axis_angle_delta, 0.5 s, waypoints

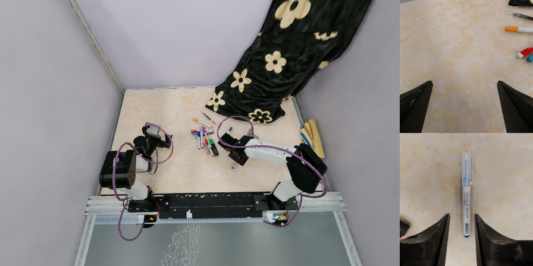R 219 -147 40, 40 -27 -87, -63 -77 -5, 36. L 362 256 69, 91 -36 -19, -37 -93 -1, 95. Camera -159 27 963, 50 2 -87, -1 -100 -3

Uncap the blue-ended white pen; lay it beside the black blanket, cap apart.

right position: -0.6 -0.7 -2.6; rotation: -0.77 0.64 0.01 6.2; gripper: 3.6
left position: 0.0 0.0 0.0
